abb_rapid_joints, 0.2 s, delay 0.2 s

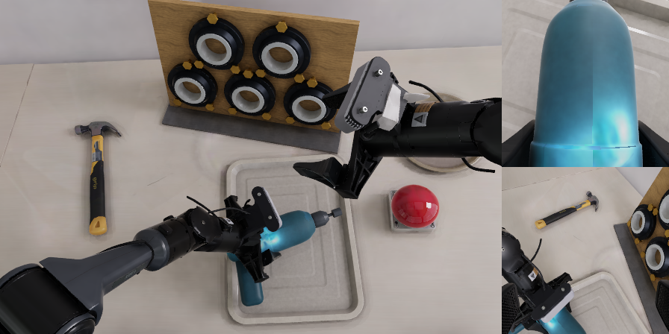R joints 17 80 -88 37 62 -48, 280 -44 390, 33 75 -58, 92 -39 2, 99. L joints -39 98 -41 -62 21 87, 237 40 66, 19 -50 -85, -93 -36 0, 65. Camera -1 0 877, 43 8 -90, 1 -100 -8
T_ROB_R: MoveAbsJ [17.1,80.3,-87.7,37.3,62.4,-48.1], vmax, fine, tool0;
T_ROB_R: g_MoveTo 98.9;
T_ROB_L: MoveAbsJ [-38.5,98.4,-41.0,-61.7,20.9,86.5], vmax, fine, tool0;
T_ROB_L: g_MoveTo 64.8;

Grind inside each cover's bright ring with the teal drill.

T_ROB_R: MoveAbsJ [17.1,80.3,-87.7,37.2,62.4,-48.1], vmax, fine, tool0;
T_ROB_R: g_MoveTo 99.6;
T_ROB_L: MoveAbsJ [-38.3,100.4,-40.0,-67.6,22.4,86.1], vmax, fine, tool0;
T_ROB_L: g_MoveTo 24.3;
